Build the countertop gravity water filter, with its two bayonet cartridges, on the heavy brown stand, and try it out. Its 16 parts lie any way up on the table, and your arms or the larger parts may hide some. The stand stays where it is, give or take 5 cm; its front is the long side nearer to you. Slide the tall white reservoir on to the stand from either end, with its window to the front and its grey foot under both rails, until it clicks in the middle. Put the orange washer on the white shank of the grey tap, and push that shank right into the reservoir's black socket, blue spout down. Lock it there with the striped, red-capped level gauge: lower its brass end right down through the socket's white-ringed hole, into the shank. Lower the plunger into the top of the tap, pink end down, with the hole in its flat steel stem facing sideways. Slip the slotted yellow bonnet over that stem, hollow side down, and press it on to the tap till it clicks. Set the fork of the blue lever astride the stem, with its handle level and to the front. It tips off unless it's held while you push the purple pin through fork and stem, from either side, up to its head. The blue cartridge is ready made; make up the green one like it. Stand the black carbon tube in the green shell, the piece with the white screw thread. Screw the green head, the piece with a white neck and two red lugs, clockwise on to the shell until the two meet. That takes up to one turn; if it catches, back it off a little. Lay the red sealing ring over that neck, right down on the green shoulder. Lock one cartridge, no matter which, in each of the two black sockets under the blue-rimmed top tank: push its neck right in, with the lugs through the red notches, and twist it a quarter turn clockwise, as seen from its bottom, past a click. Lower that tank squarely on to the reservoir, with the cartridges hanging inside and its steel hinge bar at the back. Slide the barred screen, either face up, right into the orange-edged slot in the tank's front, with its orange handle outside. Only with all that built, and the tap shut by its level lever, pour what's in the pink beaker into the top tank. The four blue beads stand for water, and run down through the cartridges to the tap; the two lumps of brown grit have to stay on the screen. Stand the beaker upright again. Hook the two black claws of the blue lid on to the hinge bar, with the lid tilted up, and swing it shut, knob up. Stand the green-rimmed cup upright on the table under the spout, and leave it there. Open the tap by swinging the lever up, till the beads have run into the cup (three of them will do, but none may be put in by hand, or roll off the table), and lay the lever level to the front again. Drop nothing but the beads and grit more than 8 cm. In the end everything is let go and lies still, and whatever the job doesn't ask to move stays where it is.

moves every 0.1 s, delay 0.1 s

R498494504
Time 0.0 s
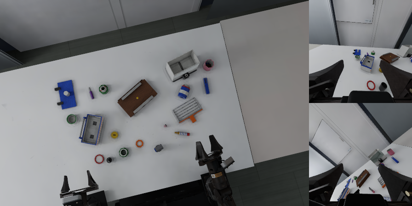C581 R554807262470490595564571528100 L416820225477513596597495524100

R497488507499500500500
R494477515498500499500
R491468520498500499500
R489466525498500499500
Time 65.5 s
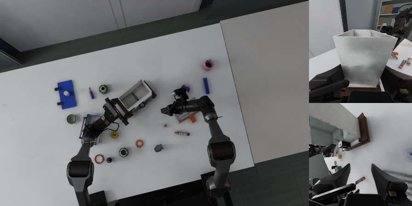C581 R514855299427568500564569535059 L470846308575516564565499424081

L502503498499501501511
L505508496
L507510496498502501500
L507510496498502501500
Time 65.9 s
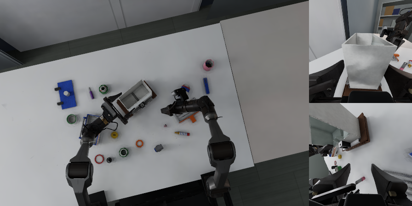C581 R514855299427568500564569535059 L469844308574514565566499425097

L507510496498502501500
L507511496498502502500
L507511496498502502500
L507511496498502502500
L506511496498502502500
L507511496498502502500
L506510496498502501500
L506510496498502501500
L506510496498502501500
L506510496498502501500
L506510496498502502500
L504510497
L503509497
L503509498
L503508498
L503508498
L503509498
L503508498
L503508498
L503508498
L503508498
L503508498
L502508498
L501506499
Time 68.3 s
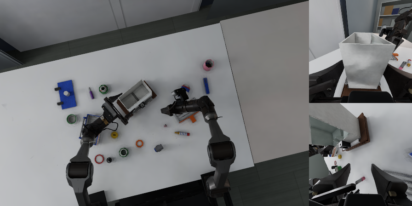C581 R514855299427568500564569535059 L470845308575515564565499424097

L500504500
L500503500
L500503500
L500503500
L499503500
L499503500
L499502500
L499502500
L499502501
L499502501
L499502500
L499502500
R500500498497502499500 L495501497
R500500497494504498500 L490500492
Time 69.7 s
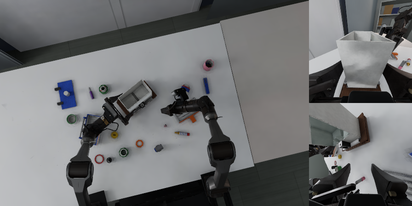C581 R514855299427568500564569534059 L470846307575516564565499424097

R501499493490507497500 L480497484
R502497490488509496500 L471491477
R502496490489508496500 L471486479503500499500
R503495485486509495500 L470482478501494500500
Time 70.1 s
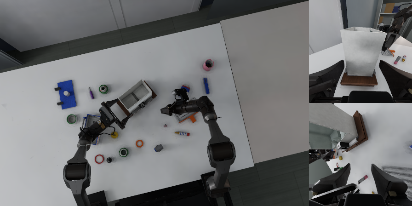C581 R514854298428570499568570522059 L464847302575518564565496424097

R503495480484510495500 L469481477498488501500
R503495476482511494491 L466479476497483502500
R503495474482512494491 L462478479497479502500
R503496480487508495495 L470484487499483502500
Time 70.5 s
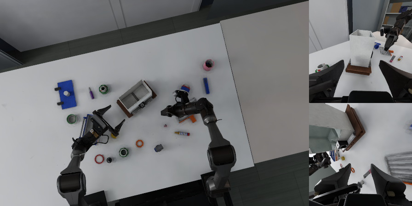C581 R514852293432573495573569501053 L455842293567521571574494433097

R503496481487508496500 L470483488499484503500
R503496479486509496500 L467482485499482503500
R504497481488508496500 L470483487500484503500
R503497480487508495500 L468482486501483503495
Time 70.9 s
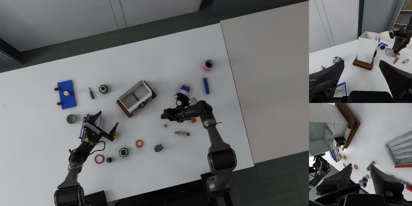C581 R515850287434574491575565484051 L447837287553525581585494447097

R503497479486509495500 L465481483501482503495
R503497480488508495500 L469483485501484502495
R503497479487508495500 L467481484501483502495
R503497478487508495500 L466480482502482502495
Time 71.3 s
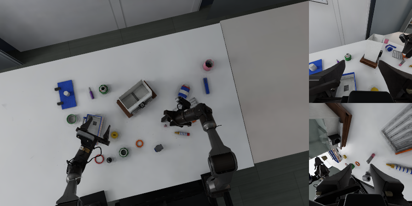C581 R515849282436576487575558468051 L438832282537526589593496462091

R502498480488508496500 L468482483502484502495
R502498479487508496500 L467481483502483501495
R502498478486509495500 L465480481502482501495
R502498479487508495500 L468482483502484501495
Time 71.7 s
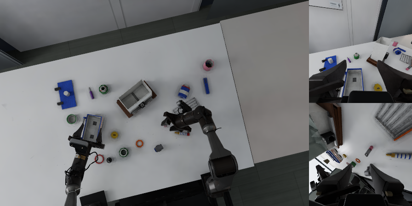C581 R515848277437576482573550454051 L429826276521525594598498479084

R502499478487508495500 L467481482503483501495
R502499477486509495500 L466479480504482500495
R502499479487508496500 L469481481503484500495
R501500478487508495500 L467481481503484499495
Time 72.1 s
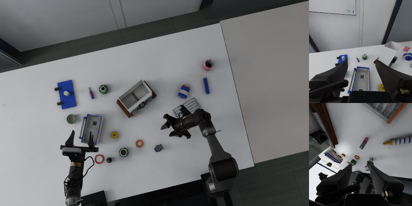C581 R514847271439576477570539440051 L419820270503522597600498497077

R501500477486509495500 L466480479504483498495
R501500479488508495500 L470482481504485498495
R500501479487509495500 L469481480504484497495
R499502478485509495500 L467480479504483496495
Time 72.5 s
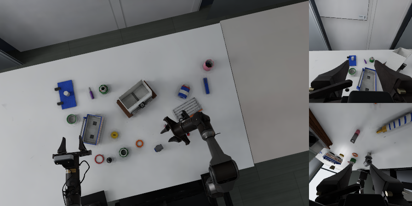C581 R514847265439575473565527429051 L410814264487519597599496514070

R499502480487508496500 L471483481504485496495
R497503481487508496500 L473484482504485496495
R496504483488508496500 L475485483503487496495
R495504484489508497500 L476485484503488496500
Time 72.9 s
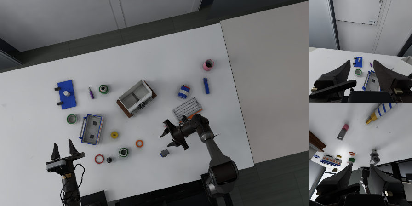C581 R513847260440574468560514421051 L401809258472516595595490529063

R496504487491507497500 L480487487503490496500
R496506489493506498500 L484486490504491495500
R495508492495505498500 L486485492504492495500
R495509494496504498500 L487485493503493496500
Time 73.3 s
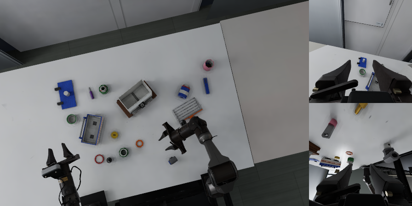C581 R511848256440572465555505417051 L396807254464517592591485539061

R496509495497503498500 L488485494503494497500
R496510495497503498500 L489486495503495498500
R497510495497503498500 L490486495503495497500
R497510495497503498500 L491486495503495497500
